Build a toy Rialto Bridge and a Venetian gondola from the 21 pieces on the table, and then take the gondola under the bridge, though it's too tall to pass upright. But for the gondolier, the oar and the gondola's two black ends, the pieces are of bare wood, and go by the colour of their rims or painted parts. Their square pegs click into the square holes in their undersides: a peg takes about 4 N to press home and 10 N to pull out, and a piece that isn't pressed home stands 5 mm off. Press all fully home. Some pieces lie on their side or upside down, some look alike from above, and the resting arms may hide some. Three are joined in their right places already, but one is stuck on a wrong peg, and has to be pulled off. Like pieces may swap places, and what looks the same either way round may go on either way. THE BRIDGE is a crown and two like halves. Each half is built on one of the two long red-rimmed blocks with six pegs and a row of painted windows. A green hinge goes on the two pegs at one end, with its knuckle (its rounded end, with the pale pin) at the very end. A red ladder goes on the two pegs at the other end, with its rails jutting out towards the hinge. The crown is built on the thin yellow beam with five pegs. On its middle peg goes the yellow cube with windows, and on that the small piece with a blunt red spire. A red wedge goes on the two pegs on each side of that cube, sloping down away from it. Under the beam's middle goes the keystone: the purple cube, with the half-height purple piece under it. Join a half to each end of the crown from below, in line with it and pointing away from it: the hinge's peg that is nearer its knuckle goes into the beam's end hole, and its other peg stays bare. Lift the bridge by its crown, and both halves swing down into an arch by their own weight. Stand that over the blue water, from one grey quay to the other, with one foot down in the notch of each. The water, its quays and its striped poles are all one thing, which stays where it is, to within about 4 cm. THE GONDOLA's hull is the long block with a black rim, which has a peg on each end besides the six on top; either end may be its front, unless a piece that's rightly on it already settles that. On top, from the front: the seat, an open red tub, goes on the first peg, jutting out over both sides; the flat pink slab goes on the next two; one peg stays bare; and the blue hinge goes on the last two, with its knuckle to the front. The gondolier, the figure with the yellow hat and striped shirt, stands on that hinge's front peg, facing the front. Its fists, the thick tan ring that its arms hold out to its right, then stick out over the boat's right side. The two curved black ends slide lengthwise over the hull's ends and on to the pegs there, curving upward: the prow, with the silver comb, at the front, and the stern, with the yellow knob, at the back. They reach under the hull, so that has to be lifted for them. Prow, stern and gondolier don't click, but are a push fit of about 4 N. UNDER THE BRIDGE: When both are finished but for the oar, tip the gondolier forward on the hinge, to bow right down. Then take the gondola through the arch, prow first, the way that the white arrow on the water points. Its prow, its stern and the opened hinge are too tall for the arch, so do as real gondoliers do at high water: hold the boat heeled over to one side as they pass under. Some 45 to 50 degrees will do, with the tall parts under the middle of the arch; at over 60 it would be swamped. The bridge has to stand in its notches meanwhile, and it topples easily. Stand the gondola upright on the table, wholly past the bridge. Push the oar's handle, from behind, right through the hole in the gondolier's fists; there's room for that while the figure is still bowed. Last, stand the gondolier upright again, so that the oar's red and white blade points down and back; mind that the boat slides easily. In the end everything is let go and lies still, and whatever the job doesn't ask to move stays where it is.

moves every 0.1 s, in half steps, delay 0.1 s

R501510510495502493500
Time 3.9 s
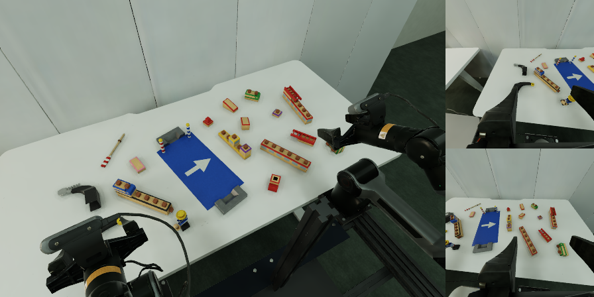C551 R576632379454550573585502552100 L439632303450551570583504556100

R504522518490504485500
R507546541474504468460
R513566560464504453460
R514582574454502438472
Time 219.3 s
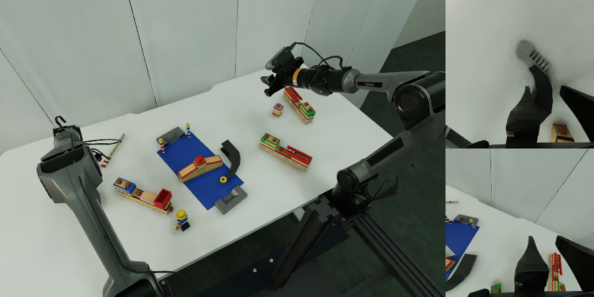C551 R538637442449544574569470565045 L387698368485598487538517591058

L497506501502500501460
L498502499500500500460
L500500500500500500460
L500500500500500500468
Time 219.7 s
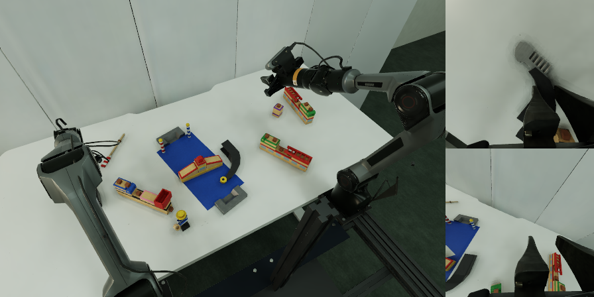C551 R538637442449544574569470565045 L386699368485598488538517591033

L500500500500500500469
L500500500500500500469
L502490501
L502482501
L507456515504510502490
L513430530507518504490
L530402557512534507490
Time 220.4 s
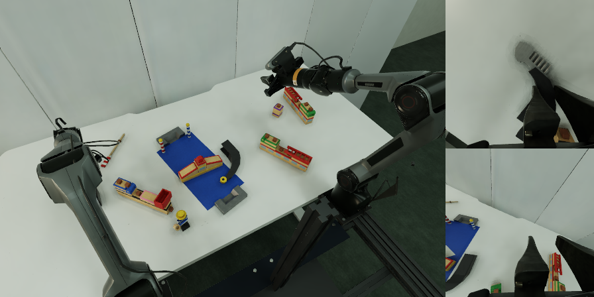C551 R538637442449544574569470565045 L386698369484598489539517591032

L546386582517548507490
L570382602519564508490
L585386611518574510490
L604398609516580509490
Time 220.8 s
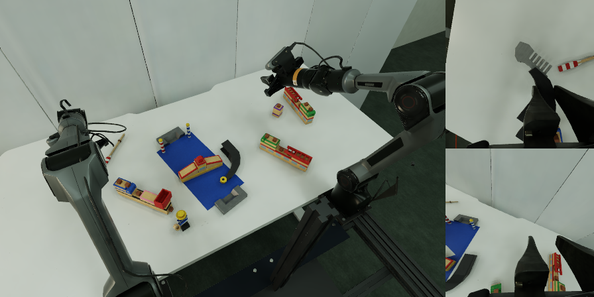C551 R538637442449544574569470565045 L392683380479598501561513578032

L615408606513584509490
L626420599510588510490
L636430593509590509490
L646446584506592510490
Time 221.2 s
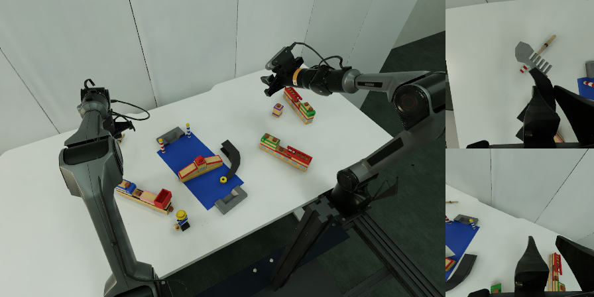C551 R538637442449544574569470565045 L413670398478596517592514538032

L651458578503592511490
L658480566500592509490
L660498558497592510490
L661522543492590510490
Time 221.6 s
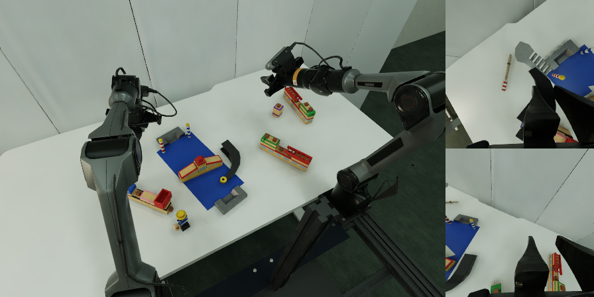C551 R538637442449544574569470565045 L434667408484595526598518494032

L662536534491588509490
L657550522489584508490
L653562513487580507490
L636572501485572506490
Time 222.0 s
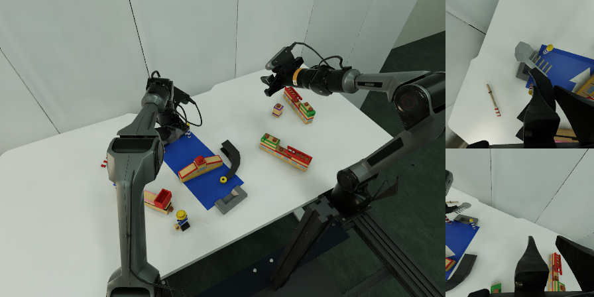C551 R538637442449544574569470565045 L458676413492596526583521448032

L622578494484564505490
L592570491487548502490
L568560492490536501490
L540534497496522500490
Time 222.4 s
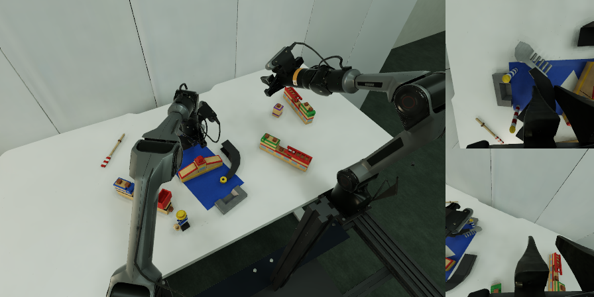C551 R538637442449544574569470565045 L475690411496598518561516422032

L526514503501512498490
L519496508504506497490
L516488509505504496490
L515488506504504497490
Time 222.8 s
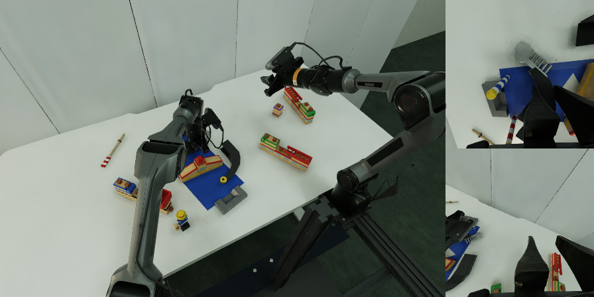C551 R538637442449544574569470565045 L477695410496599515556515419032

L515488506
L515488506
L517488507
L515488506
L514488508
L511490506
L510490508
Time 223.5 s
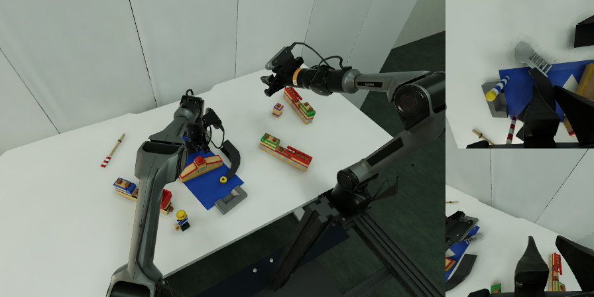C551 R538637442449544574569470565045 L478695410496599516556515418032

L511490506
L511490506
L511490506
L511490506
L511490506
L511490506
L511490506
L510492503
L508494502
L508494502
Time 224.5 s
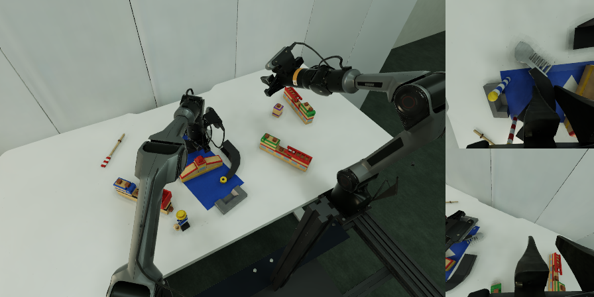C551 R538637442449544574569470565045 L478694411497599516555515418032

L506494501
L506494501
L506494501
L506494501
L506494501
L506500501500502496490
L506506501501502494490
L504516500499502493490
L500524500499502493490
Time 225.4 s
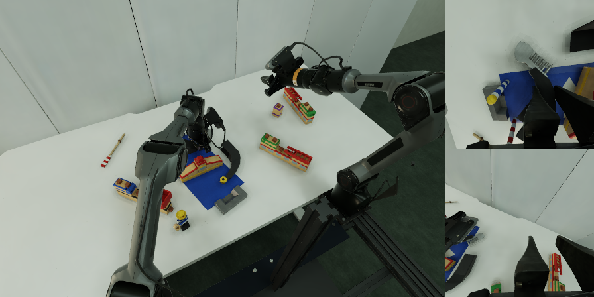C551 R538637442449544574569470565045 L480695411499599517555515418032

L498530499498502495490
L495534497
L493530496
L490522497
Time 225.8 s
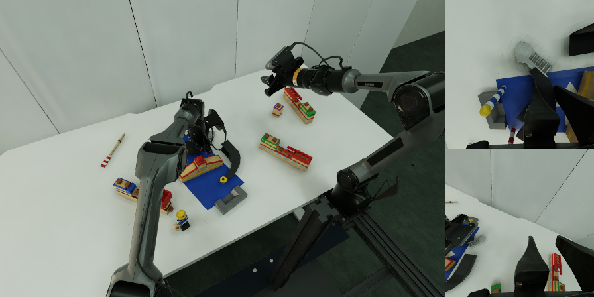C551 R538637442449544574569470565045 L481698411503598517553513416032

L492514498498500499514
L492510498498500499511
L490510497498500499508
L491512495
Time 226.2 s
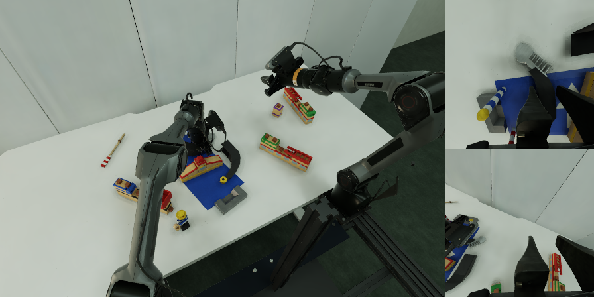C551 R538637442449544574569470565045 L481699411503598518553513416043

L491512495
L491510495
L491500495
L489492494
L487470491
L483448486496502503500
L464436469494510506516
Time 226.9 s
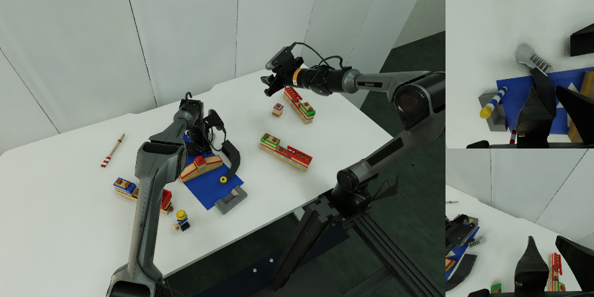C551 R538637442449544574569470565045 L481695412504598519552514416043

L445438450492520511516
L417456423489534519508
L397470405487544525500
L382478395487552527500
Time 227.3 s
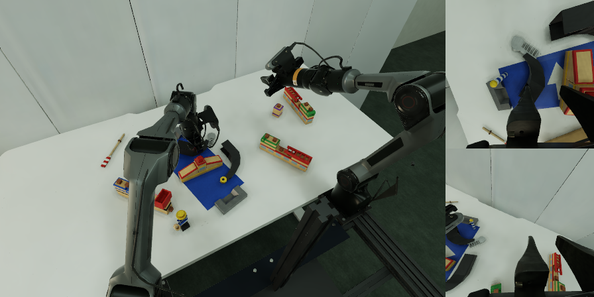C551 R538637442449544574569470565045 L474686403501599515540513409058

L375480395489554528500
L375480395491556529500
L375482395491558529500
L378482394491558529500
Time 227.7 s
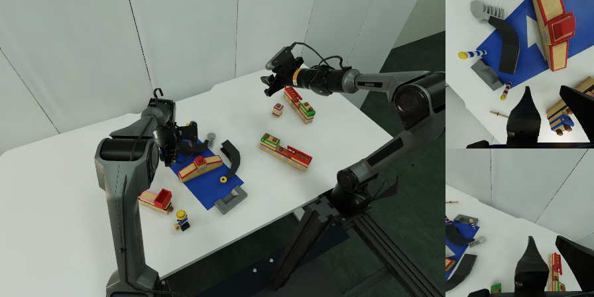C551 R538637442449544574569470565045 L455681386491599510510511401058

L377482392489558528500
L387488402490554526500
L396494411489550524500
L420504434492538519500
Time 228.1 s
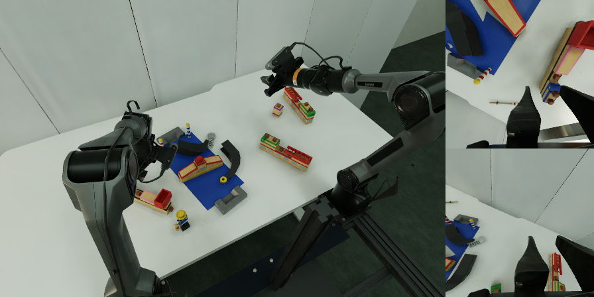C551 R538637442449544574569470565045 L437678370481598511478506403058

L438510450492528514500
L463514471495516509500
L477516483496508507500
L488512489
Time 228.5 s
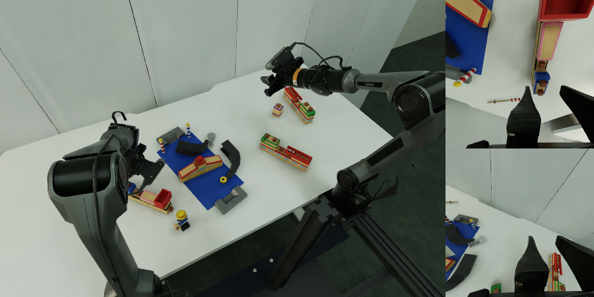C551 R538637442449544574569470565045 L428678363477597512463503407058

L490510490
L491508488
L492508489
L493508487
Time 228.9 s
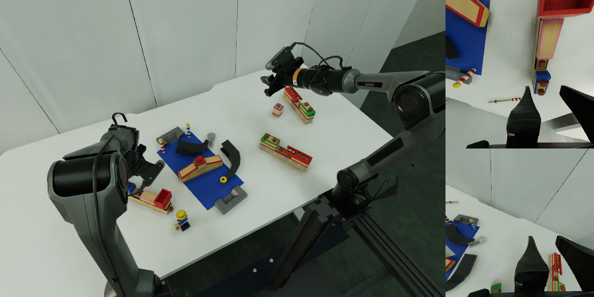C551 R538637442449544574569470565045 L428679363476596513461503408058

L492508489
L493508487
L492508489
L492508489
L492508489
L492508489
L492508489
L492508489
L496506491
L499506493
L498506495
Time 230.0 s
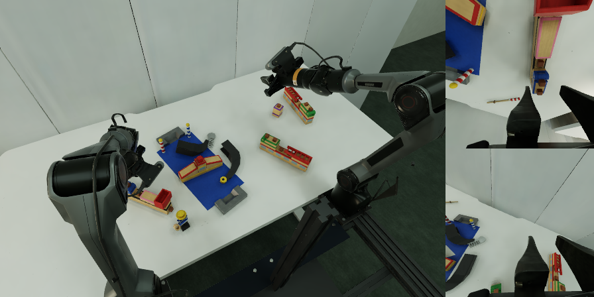C551 R538637442449544574569470565045 L427679362475596512462502408058

L498504495
L500504496
L500504496
L500504496
L500504496
L500504496
L499504497
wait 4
L497504501
L497510501
L495522502
L495532502
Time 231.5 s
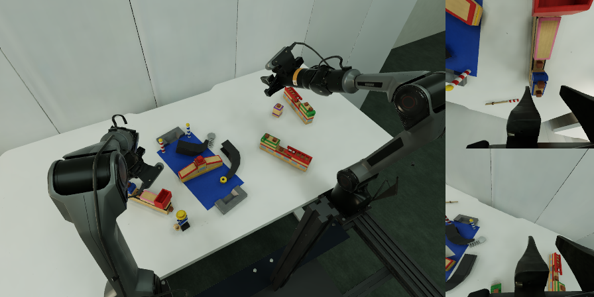C551 R538637442449544574569470565045 L427681362475596511462501408058

L493542505
L490548506
L490548506
L490546506
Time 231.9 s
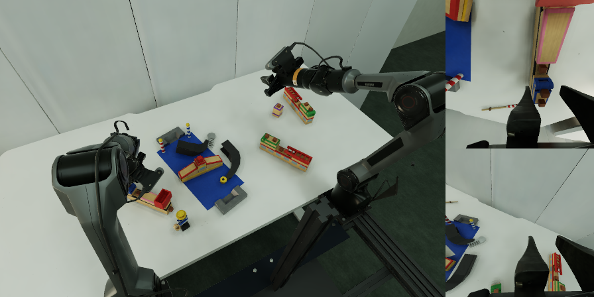C551 R538637442449544574569470565045 L425688362475596510462500407058

L492536507
L493530505
L495518504
L498512504
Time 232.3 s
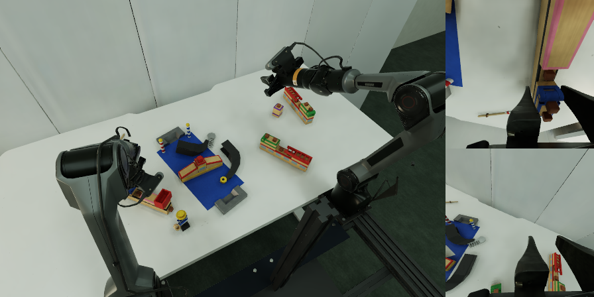C551 R538637442449544574569470565045 L424694363475596510462500408058

L499504502501500498460
L499502502501500498460
L499500502501500498460
L501500503500500500470
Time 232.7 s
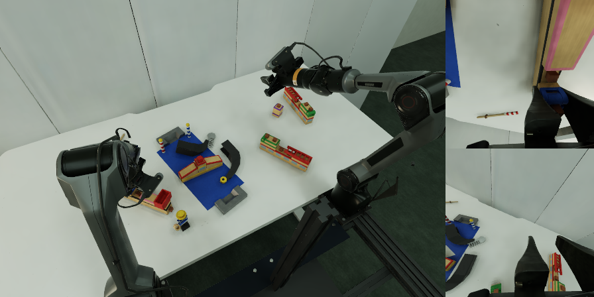C551 R538637442449544574569470565045 L424695363475596511462501407031

L500500500500500500470
L500500500500500500470
L501492503
L499484502
L493474505501490498490
L486462508501482498490
L471456516503464499490
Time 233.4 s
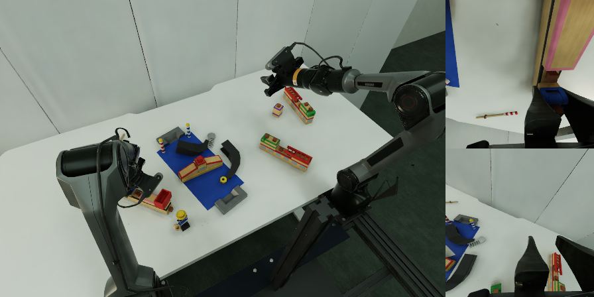C551 R538637442449544574569470565045 L423694362475597509464500407031

L461456522504452500490
L453464524504438500490
L450476521503432499490
L448482520501428498490
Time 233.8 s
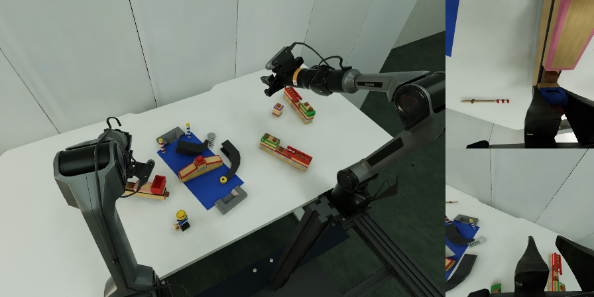C551 R538637442449544574569470565045 L417689365473596503489500401031

L448482520504426497490
L453484520504430497490
L456488517504436497490
L467494514501450498490
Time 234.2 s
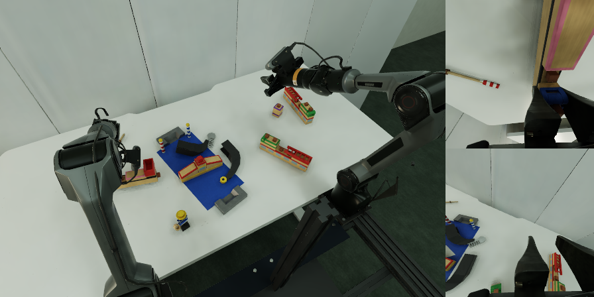C551 R538637442449544574569470565045 L408689368473596493528501404031

L475498512501460498490
L488498509503476499490
L495498509503486499490
L500494509503494499490
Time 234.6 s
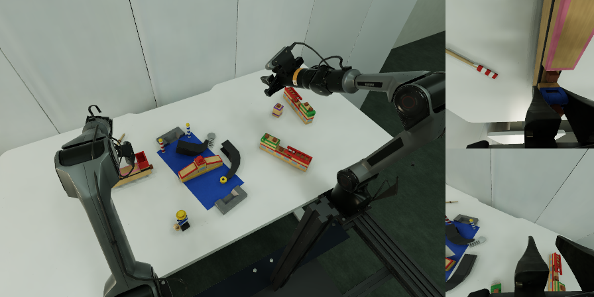C551 R538637442449544574569470565045 L404690369475596487546500411031

L501490510
L502488508
L502486508
L502486508
L502486508
L502486508
L502486508
L502486508
L501488507
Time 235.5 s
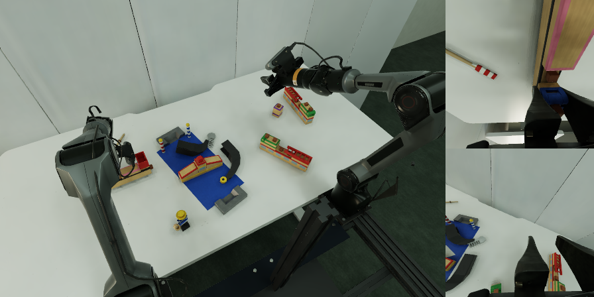C551 R538637442449544574569470565045 L404691369476596486547499412031

L501488507
L500488509
L501488507
L501488507
L501488507
L501488507
L501490507
L501490507
L501490507
L501490507
L501490507
L502490505
L501492503
L501492503
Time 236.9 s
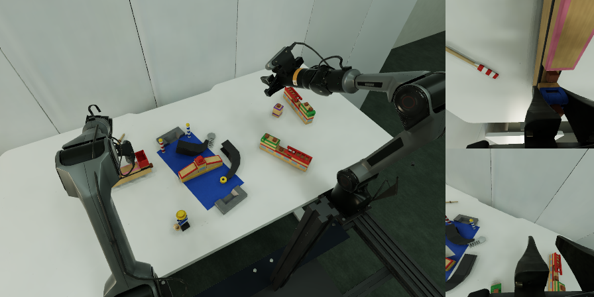C551 R538637442449544574569470565045 L404691370476596487548500412031

L501492503
R493506496491504504500 L499496502
R484514491484506509500 L498502504
R467530482466514520513 L500508504
R454544475452522529513 L499514506
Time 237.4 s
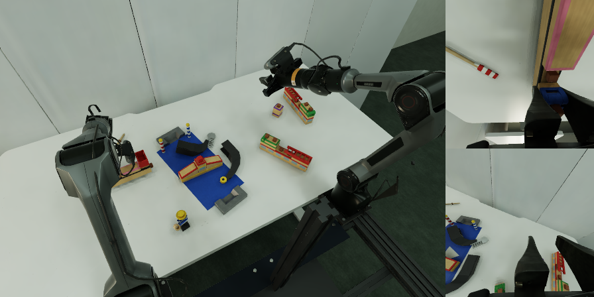C551 R536638441449547572572477565051 L404691369476596487548500412031

R439556466435532535507 L499520506
R430562462423540540500 L499522506
R426566460419546540500 L499518506
R425568457417550539500 L498514504
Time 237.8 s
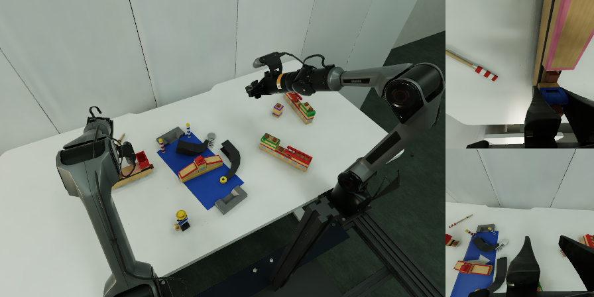C551 R524647435451562561585516551057 L405693370476596487549500413031

R426568455416554534500 L499510502502502501520
R426568455416556529500 L499508502501502503520
R427566453416558525500 L502498501501502503516
R427564453417560523500 L503490499
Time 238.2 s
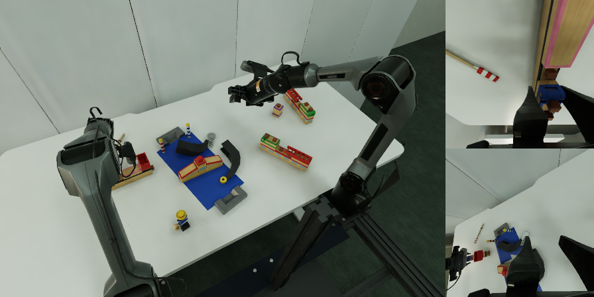C551 R513657430455577545589544514057 L404693370476596488549501413049

R428564452417560518500 L506468501
R428564452416560516500 L511450501
R428562449415560513500 L514438503
R428560449415560510500 L517434507
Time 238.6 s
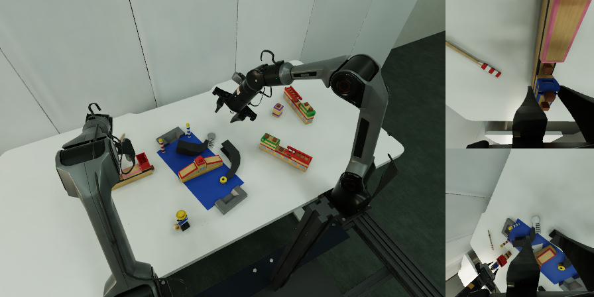C551 R501668423458588522580548463057 L405688371475596488550502413049

R433558452421556507500 L516448504
R438556455427550504500 L514462503
R450550461443538501500 L511480501
R461542467456528501500 L507492499
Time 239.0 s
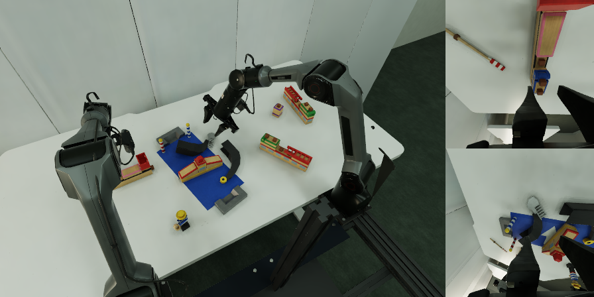C551 R489679417457590496558524422057 L406679372475596488550502413049

R476530478475514500500 L507498499
R485520485487506500500 L507500499
R494508490494502499500 L506500501
R498502492 L506500501
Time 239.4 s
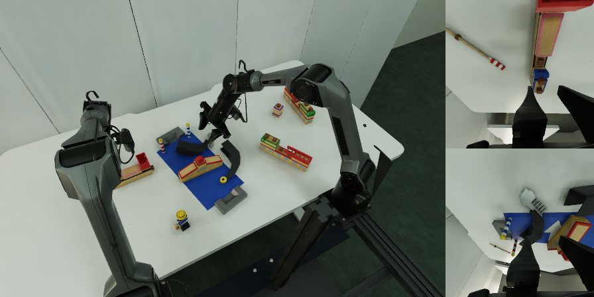C551 R486683415457590490553517417057 L406679372475596488550502413049

R499500493 L507500499
R501500494 L506502501
R501500494 L506502501
R501500494 L507502499
R501500494 L506500501
R501500494 L506502501
R500500496 L506502501
L504502500
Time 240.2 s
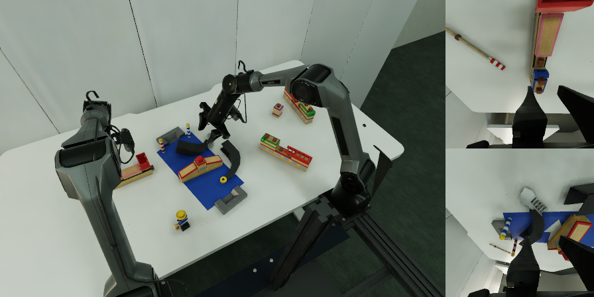C551 R485683415457589490553516417057 L406679372475596488550502413049

L506502501
L504502500
L504502500
L506502501
L504502500
L504502500
L506502501
L506502501
L504502500
L506502501
L506502501
L504502500
L504502500
L506502501
L506502501
R500506500499500502500 L510502503502504492500
R499512497 L516502504506504485500
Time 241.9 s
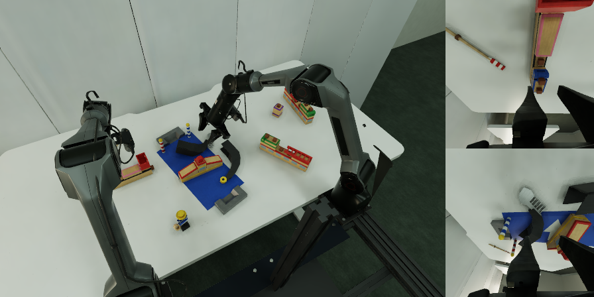C551 R485683414457590489553516416057 L406679372475596488550502413049

R497526496500500504500 L526502512515504472508
R496538495500498504500 L530500516523504462508
R490552497500498504500 L535502519528504454505
R483556498502500505500 L539506521529504452500
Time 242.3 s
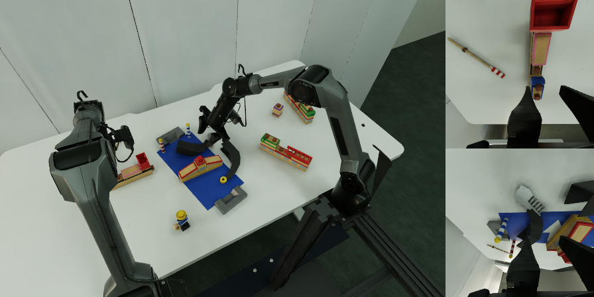C551 R484688413455588487553515416057 L411678374494600497550501413057

R479556497 L534508516522504460500
R477554496 L527506513516502470500
R479544497 L518506505510502482500
R481534501 L509508500505502491500
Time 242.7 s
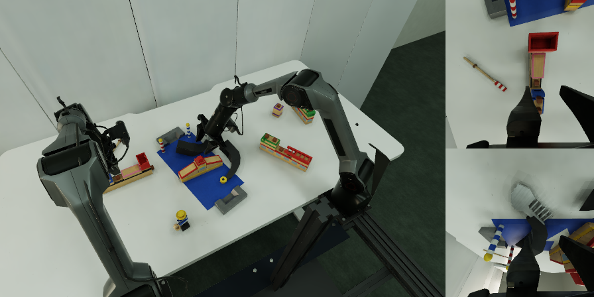C551 R482696411454588486553514416057 L415678376512599508550501413057

R484518505 L504510497
R487508507 L502510496
R492502507504500502460 L502510496
R496502507504500502460 L502508496
